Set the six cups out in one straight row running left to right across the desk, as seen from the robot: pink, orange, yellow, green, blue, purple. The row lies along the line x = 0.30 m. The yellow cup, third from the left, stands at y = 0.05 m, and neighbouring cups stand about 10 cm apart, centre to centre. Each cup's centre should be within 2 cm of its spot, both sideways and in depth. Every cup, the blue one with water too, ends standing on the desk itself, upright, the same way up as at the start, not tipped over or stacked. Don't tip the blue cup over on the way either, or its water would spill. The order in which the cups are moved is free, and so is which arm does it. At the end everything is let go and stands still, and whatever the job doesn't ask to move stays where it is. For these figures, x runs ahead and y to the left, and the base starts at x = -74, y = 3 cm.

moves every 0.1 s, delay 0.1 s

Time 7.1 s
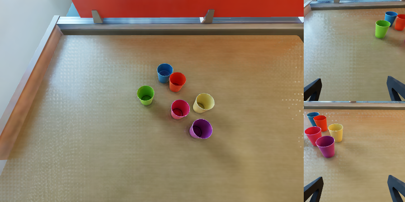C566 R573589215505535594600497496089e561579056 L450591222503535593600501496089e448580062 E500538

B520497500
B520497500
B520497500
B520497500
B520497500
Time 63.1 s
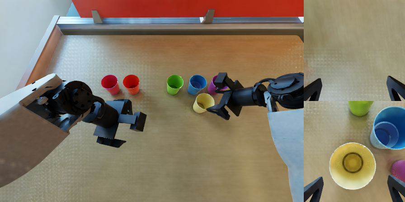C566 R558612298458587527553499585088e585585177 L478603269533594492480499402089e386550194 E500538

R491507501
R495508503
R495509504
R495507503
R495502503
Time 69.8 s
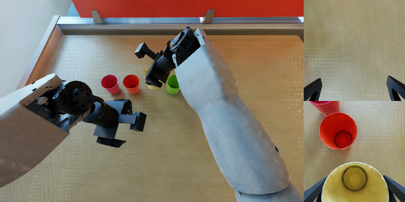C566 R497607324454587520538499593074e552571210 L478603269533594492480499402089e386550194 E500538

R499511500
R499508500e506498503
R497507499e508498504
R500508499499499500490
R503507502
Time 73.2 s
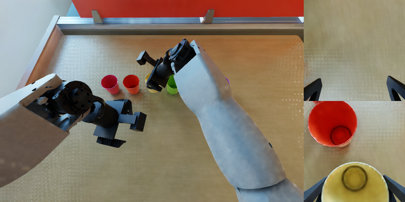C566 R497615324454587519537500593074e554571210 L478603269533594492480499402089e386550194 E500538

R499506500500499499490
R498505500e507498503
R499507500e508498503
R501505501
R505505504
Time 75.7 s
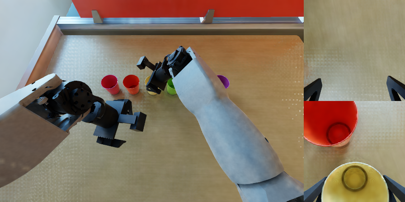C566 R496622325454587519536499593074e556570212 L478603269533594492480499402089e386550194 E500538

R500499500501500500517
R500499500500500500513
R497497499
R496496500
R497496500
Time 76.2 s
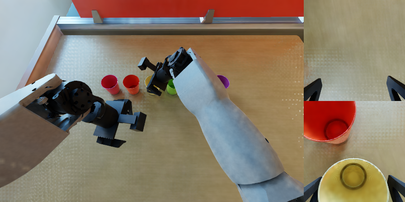C566 R498623325455587519537498593088e557570212 L478603269533594492480499402089e386550194 E500538

R498496500
R500491499
R502486499
R505480499
R509478499
R514472495
R518467491
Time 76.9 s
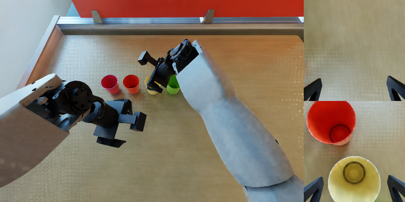C566 R498614324454587519537500593088e560571211 L478603269533594492480499402089e386550194 E500538

R526475485
R531485481
R533494477
R533498476
R532497476
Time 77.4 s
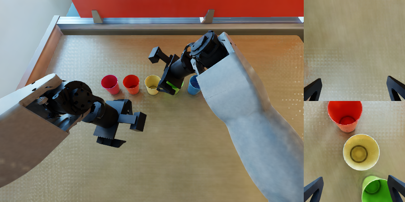C566 R509604315454587519536499593088e571575205 L478603269533594492480499402089e386550194 E500538

R530496477e518511475
R531496477e517511473
R530498475
R526497473
R530498474
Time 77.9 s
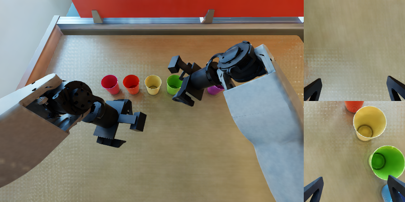C566 R523601303454587519536499593088e581580194 L478603269533594492480499402089e386550194 E500538

R533498476
R531498476
R530500475e519504473
R529500474e519503471
R529501475
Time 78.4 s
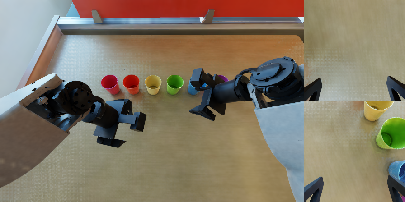C566 R535600293454587519537499593088e591582183 L478603269533594492480499402089e386550194 E500538

R529503475
R526504476
R523504480
R517503483
R510502489
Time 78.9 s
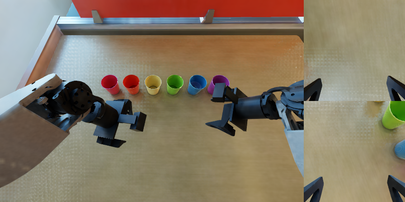C566 R548600282454587519537499593088e600583171 L478603269533594492480499402089e386550194 E500538

R509501491
R508501492e512496491
R508502492e513496491
R510503494
R508502494
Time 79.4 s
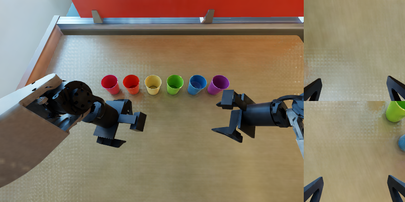C566 R552601278454587519536499593088e604582167 L478603269533594492480499402089e386550194 E500538

R506501494
R505501495
R505501496
R503500498
R502499499
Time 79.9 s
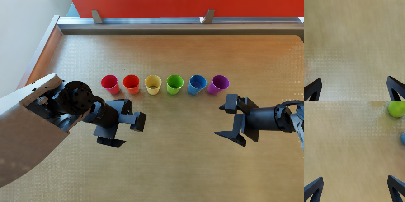C566 R554602275454587518537500593088e606582164 L478603269533594492480499402089e386550194 E500538

hold
hold
hold
hold
hold
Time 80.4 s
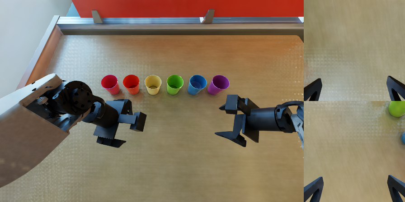C566 R555602275454587518536500593088e606582164 L478603269533594492480499402089e386550194 E500538

hold
hold
hold
hold
hold
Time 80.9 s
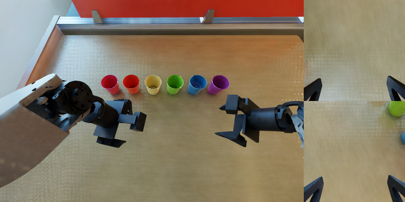C566 R555602275454587518536499593088e606582163 L478603269533594492480499402089e386550194 E500538

hold
hold
hold
hold
hold
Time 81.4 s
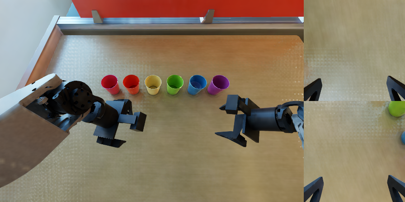C566 R555602275454587519536499593088e606582163 L478603269533594492480499402089e386550194 E500538

done
